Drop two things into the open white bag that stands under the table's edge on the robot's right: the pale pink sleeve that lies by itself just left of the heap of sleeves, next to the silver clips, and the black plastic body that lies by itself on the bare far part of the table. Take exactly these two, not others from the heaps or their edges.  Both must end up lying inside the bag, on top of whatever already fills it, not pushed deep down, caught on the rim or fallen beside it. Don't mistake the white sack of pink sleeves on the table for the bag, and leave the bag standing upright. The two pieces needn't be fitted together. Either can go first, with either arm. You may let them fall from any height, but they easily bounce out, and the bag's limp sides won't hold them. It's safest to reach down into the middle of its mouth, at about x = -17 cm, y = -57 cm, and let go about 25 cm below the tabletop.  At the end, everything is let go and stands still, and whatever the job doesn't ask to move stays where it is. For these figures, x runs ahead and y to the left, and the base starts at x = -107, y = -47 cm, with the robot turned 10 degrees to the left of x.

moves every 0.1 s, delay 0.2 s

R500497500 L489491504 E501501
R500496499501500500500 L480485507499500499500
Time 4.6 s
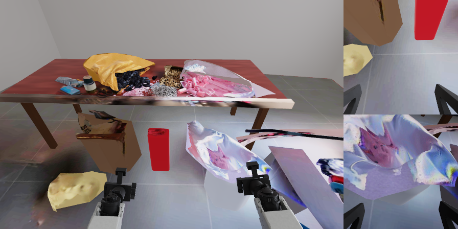C538 R586688362511560579598482500089e576659210 L437696359493565576599512499089e446659209 E500538

R500495499 L470478510
R501498499 L477481510500500500500
R501497500 L482482509500501499491
R501496499501500500500 L480483508499501498491
R501495499 L476480509499501498495
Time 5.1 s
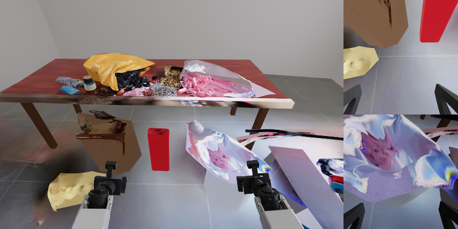C538 R586685362511559580598482500089e576659210 L427688362493565576599511500087e440659213 E500538

R502497499 L478485506
R501497499 L479483508500500500496
R501496499501500500500 L479482509
R501495499 L476480510
R502498499 L480484508
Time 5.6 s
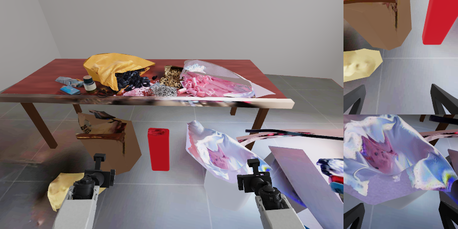C538 R586682362511558581598482500089e576659210 L417680365495566575600509498078e432657218 E500538

R501498499500500500500 L478484507500500499495
R501497499501501500500 L478485508499501498495e475492511
R501495499 L475482510e471489514
R501497499 L478487506499500500500
R502497499500500500500 L478483508499500500495
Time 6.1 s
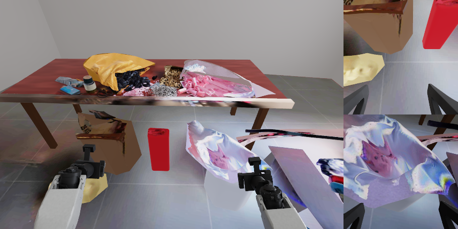C538 R586679363511556582598482499089e576659210 L407671370498566575600506497071e424654224 E500538

R501497499501500500500 L478484508499501499495
R501495499 L475482510499501498500
R501497499 L479485507
R501498499500500500500 L478484508
R501497499 L478484508498501499500e467482509
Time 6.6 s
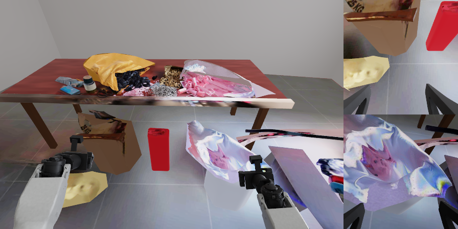C538 R586676363511554584598482498089e576659210 L395661374499567574600505497066e413649229 E500538

R501495499501500500500 L474482510e455474508
R501497499 L475485506e462478505
R501498499 L470480508499499501491
R501497499501500500500 L472481509499500500491
R501495499 L472481510499501499495
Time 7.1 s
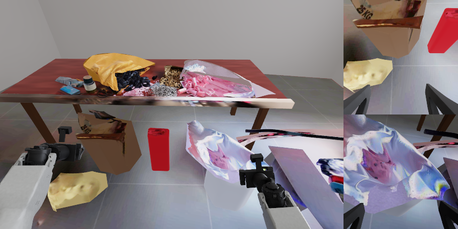C538 R586673364511552584598482498089e576659210 L385653378500568574600503497064e400641234 E500538

R501497499 L477485507
R501498499 L479485507499500500496e478480507
R501497499501500500500 L477484508e474475508
R501496499 L470481508499500500500
R501497499 L473482507
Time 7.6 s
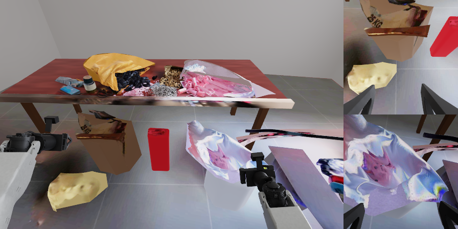C538 R586670364511551585598482498089e576659210 L375645382503568573600501495054e389632238 E500538

R501498499 L481484507500499499495
R501499499 L486490506499500499495e483480505
R501499499500500500500 L488494505e481479502
R501500498 L485492503
R501500498 L483491502
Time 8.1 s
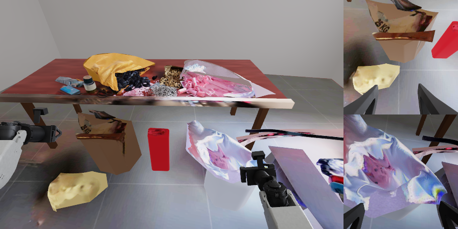C538 R586668364511550586598482498089e576659210 L366637386504569572600499495048e381623242 E500538

L491494503
R501501499 L495497502e488485500
L494499502499500499500e486483498
R501501499500501500500 L491497501
L487493502
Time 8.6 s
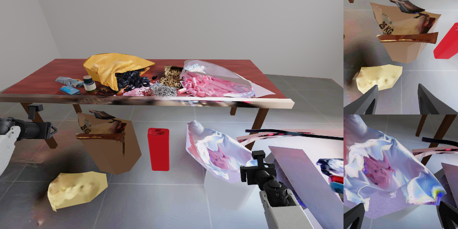C538 R586667364511549586598482498089e576659210 L362634387504569572600500495048e376617243 E500538

R501501499 L495497501
R501502499 L499501500e492491498
R501502499 L500504500e493492497
R501503498 L498503499
R502503498 L496500500
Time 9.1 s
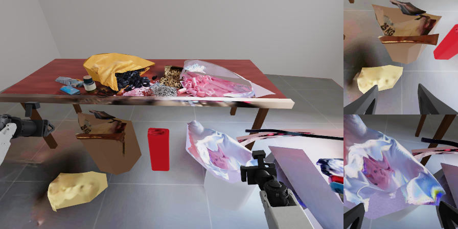C538 R586666364511549587598482497089e576659210 L360632388504569572600499495048e373612243 E500538

R501502499
L500503500
L500502499
hold
hold
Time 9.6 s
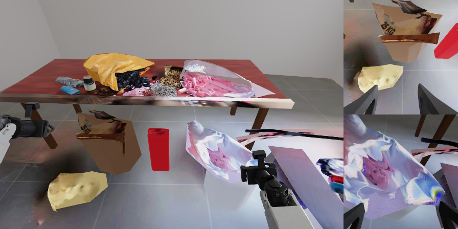C538 R586666364511549587598482497089e576659211 L359632388503570572600500496048e372611243 E500538

hold
B505501498
B510502496
B515502494
B518503493
B519504493
B520504492
B520505492
B520505492
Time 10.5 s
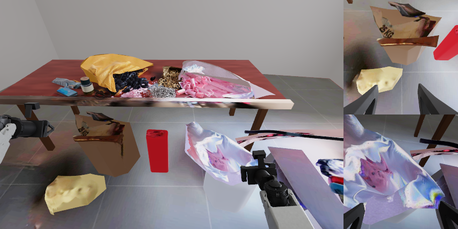C538 R591662368511549587598482497089e581655215 L363628392503569572600500496048e377606246 E500538

B520505492
B520504492
B520504492
B520504492
B520504492
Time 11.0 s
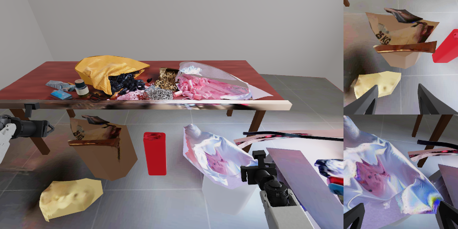C537 R592662371511549587598482497089e582655217 L364628394503569572600500496048e378607249 E500538

B520505492
B520505492
B520505492
B520505492
B520504492
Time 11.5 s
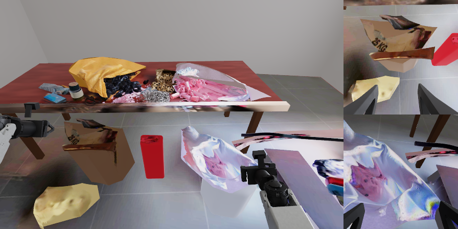C537 R594659368510549587598482499089e587652214 L366624388502569572600500497048e382603243 E500538

B520504492
B520504492
B519505493
B519505492
B519505492
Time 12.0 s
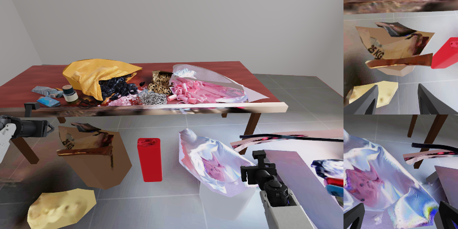C538 R591663367511549587598482498089e581655213 L362628389502569572600500497048e377607244 E500538

B520504492
B520504492
B520504492
B520505492
B520505492
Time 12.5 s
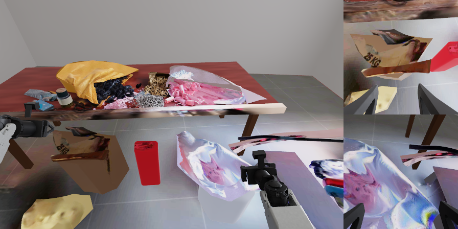C538 R591664368511549587598482498089e582656215 L363629391503569572600500496048e377608246 E500538

B520505492
B520505492
B520504492
B520504493
B520504492
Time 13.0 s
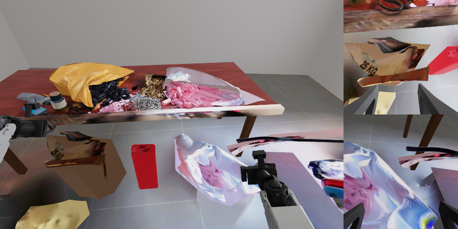C538 R592664365512549586598482497089e581657212 L364630390503569572600500496048e377608245 E500538

B520505492
B519505492
B519505492
B519505492
B520504492
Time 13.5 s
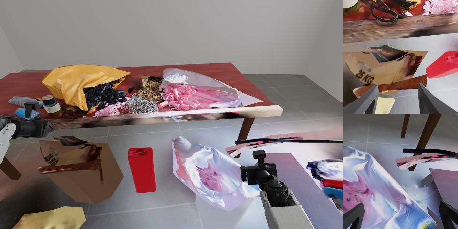C538 R589666366511549587598482497089e579659212 L361632389503569572600500496048e375610244 E500538

B520504492
B520504492
B520504492
B520504492
B520504492
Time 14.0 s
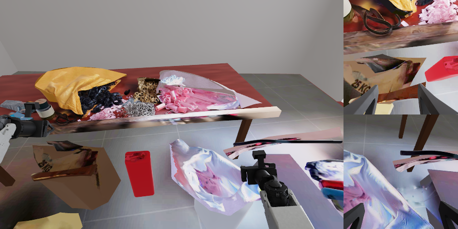C537 R592663369511549587598482497089e582656215 L364629392503569572600500496048e377607247 E500538

B520504492
B520504492
B520504492
B519504492
B519504493
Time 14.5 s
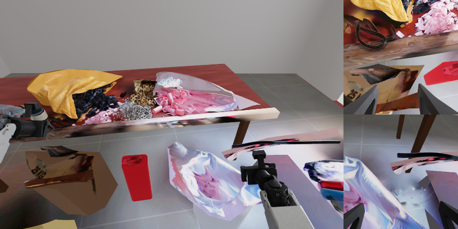C538 R591665366511549587598482497089e581657212 L363630390503569572600500496048e377609244 E500538

B519504492
B520504492
B520504492
B520504492
B520503492
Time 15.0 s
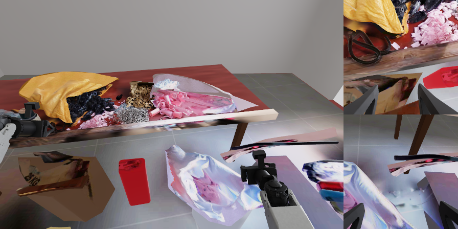C538 R590663367511549587598482497089e580656213 L362629391503569572600500496048e375608246 E500538

B520503492
B520503492
B520503492
B520503492
B520502492
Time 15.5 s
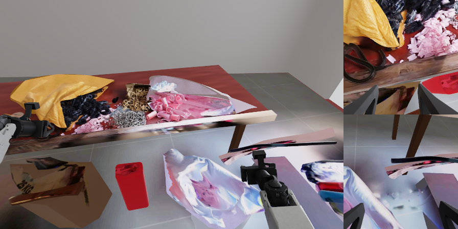C538 R584662366512549586598482497089e574654213 L357627391503569572600500496048e370606246 E500538

B520502492
B520502492
B520502492
B520502492
B520502492
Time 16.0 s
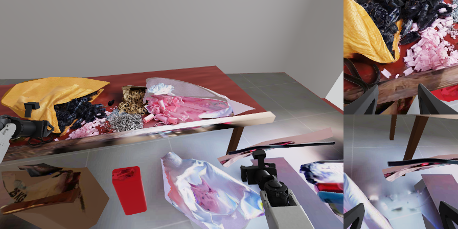C537 R593661365511549587598482497089e583654211 L365627388503569572600500496048e378606243 E500538

B521502492
B521502492
B521502492
B520502492
B520502492
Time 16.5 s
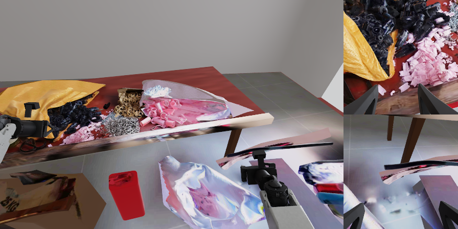C538 R590665368511549587598482497089e580657214 L362630391503569572600500496048e375609246 E500538

B520502493
B520502492
B520502492
B520502492
B520502492
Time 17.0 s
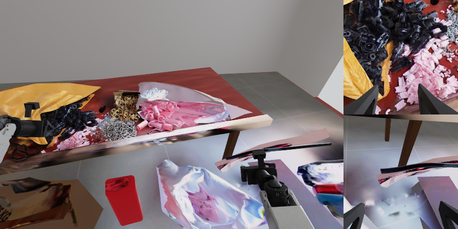C537 R592660367511549587598482497089e582653214 L364626391503569572600500496048e378605246 E500538

B520502492
B521502492
B521502492
B521502492
B521502492
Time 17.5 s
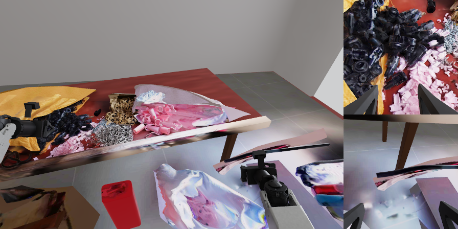C538 R589664366512549587598482497089e579657212 L361630390503569572600500496048e374609245 E500538

B520502493
B520502492
B520502492
B520502492
B520502492
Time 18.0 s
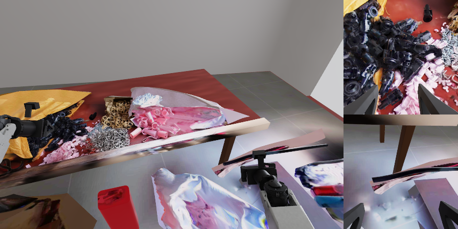C538 R590663365511549587598482497089e580656211 L362629389503569572600500496048e376608243 E500538

B520502492
B520502492
B520502492
B521502492
B521502492
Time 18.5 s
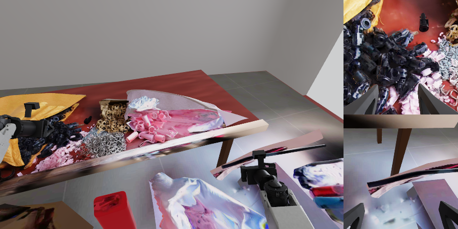C538 R589662367512549586598482497089e579655213 L362628392503569572600500496048e375607246 E500538

B521502492
B521502492
B520503493
B520503492
B520503492
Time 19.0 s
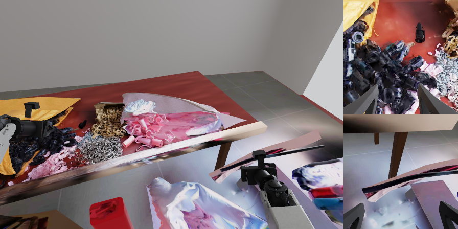C538 R589660368511549587598482497089e579653214 L361626391503569572600500496048e375605246 E500538

B520502492
B520502492
B520502492
B520502492
B521502492
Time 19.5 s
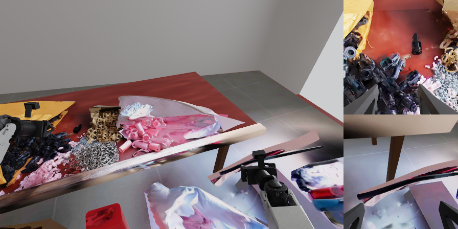C538 R592665369512549587598482497089e581657215 L364630393503569572600500496048e377609248 E500538

B521502492
B521502492
B521502492
B520502492
B515502495
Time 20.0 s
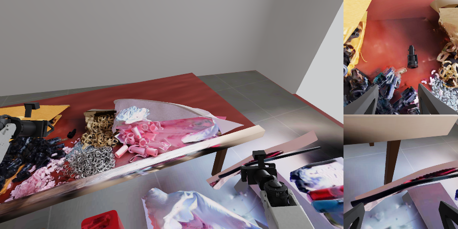C538 R592663369511549587598482498089e582656215 L364629391503569572600500496048e378607246 E500538

B510501497
B506500499
hold
hold
hold
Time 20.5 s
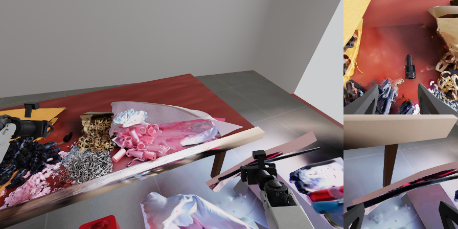C537 R588660369511549587598482497089e578653215 L360626392503569572600500496048e374605247 E500538

hold
L507514504496500500500
L513527508491499500500
L517530511490499500500
L519528515491500499500e504491523
L514526516492499499500e501484525
L504517514494499500500
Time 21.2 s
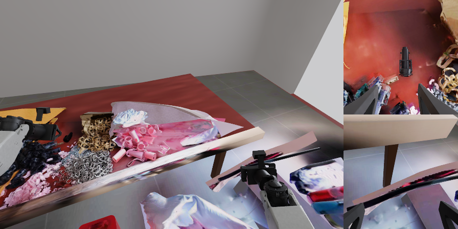C537 R588660369511549587598482497089e578653215 L365637394502577563600500496048e377605252 E500538

L497509515
L498510517
L502515514e504495514
L509517511e503494511
L503511508
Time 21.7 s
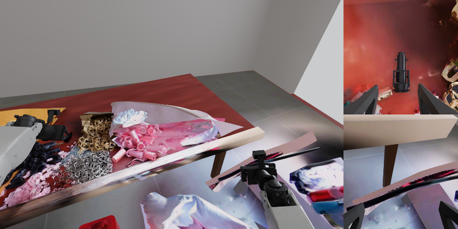C537 R588660369511549587598482497089e578653215 L367646401501581558600500498048e379601261 E500538

L495504510
L498501508501499500460
L502499505500500500460
L505500502500501500466e499497501
L503501501500500500471
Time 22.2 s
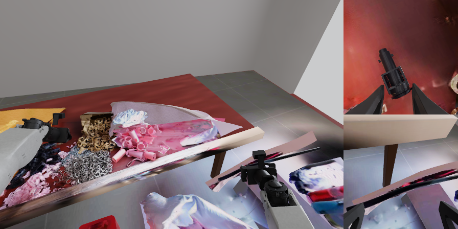C537 R588660368511549587598482497089e578653215 L367651403501582558600500498032e380600265 E500538

L502501500500500499471
L500500500500500500471
L501491493
L501481488
L498469480505500500490
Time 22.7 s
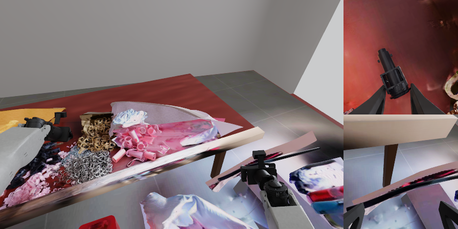C537 R588660368511549587598482497089e578653215 L369651404501582558600500498030e379600264 E500538

L494464474510500500490e467483457
L495463467513500500490e462476446
L494463462514500501490e461470442
L496475472509500501490e474478459
L497487483505500501490e486486477
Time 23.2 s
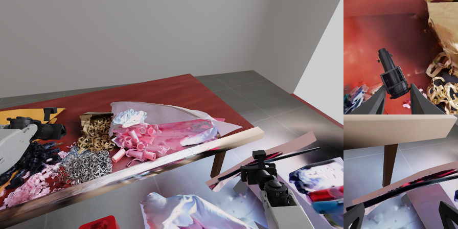C537 R588660368511549587598482497089e578653215 L369636396503573568600498497030e370595251 E500538

L499500492
L501502500
L501501501
hold
hold
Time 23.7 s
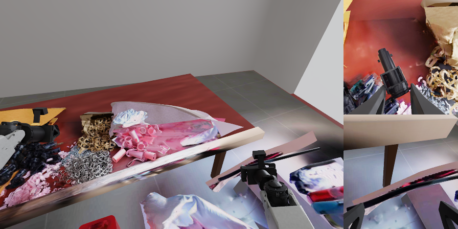C537 R588660369511549587598482497089e578653215 L368631390502569572600499497030e364590242 E500538

hold
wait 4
L514502493500502500490
L527502487500503500490
L537504482500504500490
L532506480500504501490
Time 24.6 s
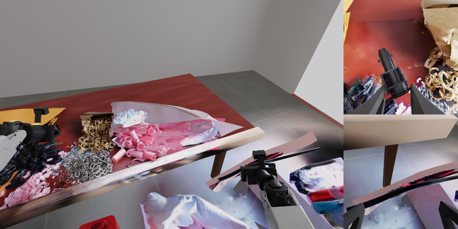C537 R588660369511549587598482497089e578653215 L371630389503568573600500497029e364590241 E500538

L533505481500504500490
L531501482500504500490
L532501483501504500490e493489490
L532502482501504500490e493489490
L531502481500504501490
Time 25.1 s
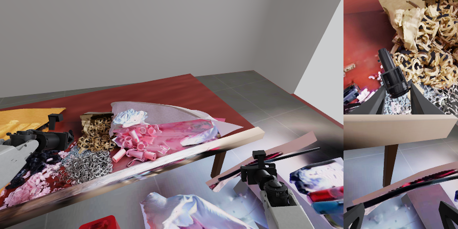C537 R588660369511549587598482497089e578653215 L389632381508567573600499490029e362589235 E500538

L532502482500504500490
L533502482501504500490
L532502483501504500490
L533502482500504500490
L533502483500504500490
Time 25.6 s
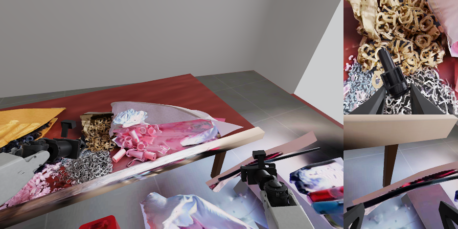C537 R588660369511549587598482497089e578653215 L405633373513566574599499484029e360587232 E500538

L534502483500504500490
L534502483501504500490
L535503482501505499490
L535505481500505499490
L534505481500504500490
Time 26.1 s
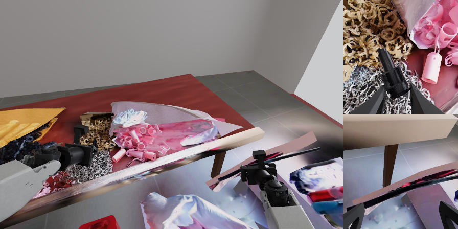C537 R588660369511549587598482497089e578653215 L420632365517565574597500478029e360588230 E500538

L535503482501504500490
L536503483501504499490
L536503483500504499490e508518498
L536503483500504500490
L537504481500504499490
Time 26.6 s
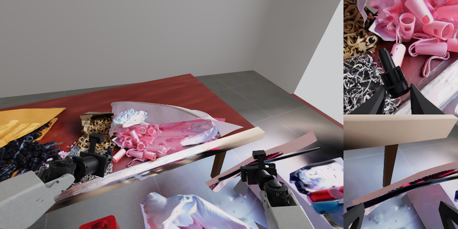C537 R588660369511549587598482497089e578653215 L437634357522564574596500472029e362592229 E500538

L535502483501504499490
L535502482500505500490
L535503482500505500490
L536503483501504499490
L535505484501504499490
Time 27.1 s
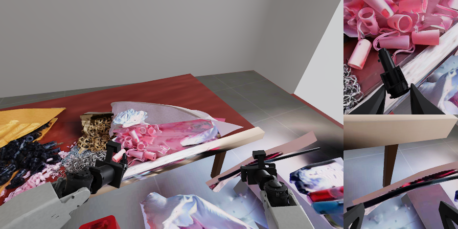C537 R588660368511549587598482497089e578653215 L453635349527563573594500465029e366600229 E500538

L535506484500504499490
L535508485500504500490
L535507487501504500490
L535509487501505499490
L533512487500504500490
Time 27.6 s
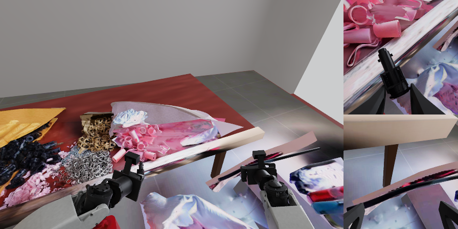C537 R588660368511549587598482497089e578653215 L470639341531563571591500460029e372609229 E500538

L532514488498502501490
L533514489497502501490
L533516490497502500490e520519510
L531519491497501501490e519516511
L528519493498501502490
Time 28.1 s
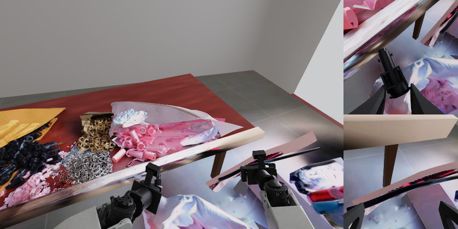C537 R588660368511549587598482497089e578653215 L486646334534565568589500455029e382620231 E500538

L528519495498501501490
L528522494497501501490
L527526493496501501490
L527525493497502501490
L526525493497502502490e520513508
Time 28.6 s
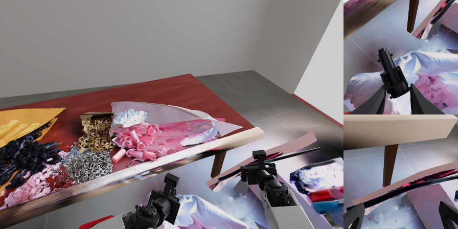C537 R588660368511549587598482497089e578653215 L499657330534569564589500454029e392628235 E500538

L525525494497501502490e520512509
L526523495497501502490
L527523495497501501490
L527524494497501501490
L527526492497501501490
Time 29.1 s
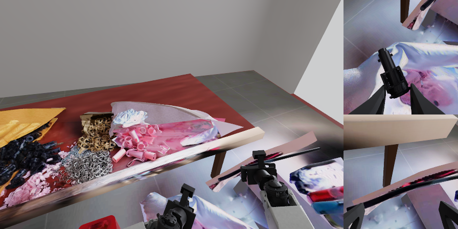C537 R588660368511549587598482497089e578653215 L512670326533573560588500452029e402635237 E500538

L527526493497501502490
L527525493497502502490
L525526494497502502490
L523528495497501502490
L522529495497501501490
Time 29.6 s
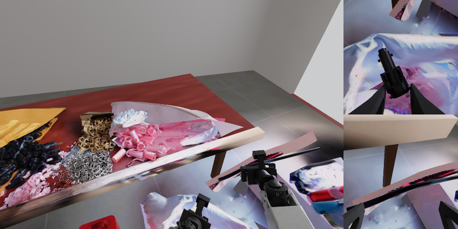C537 R588660368511549587598482497089e578653215 L525683322532577555587500450029e414641238 E500538

L520531495497501501490
L517533496497501501490
L514533498497500501490
L512534498498500501490
L510535498498500501490
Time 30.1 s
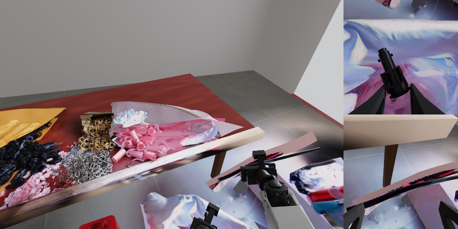C537 R588660368511549587598482497089e578653215 L534698320530581551586500449029e423645240 E500538

L507534498498500502490
L503522500
L503516501499501500490
L503516501
L502517501499500501490
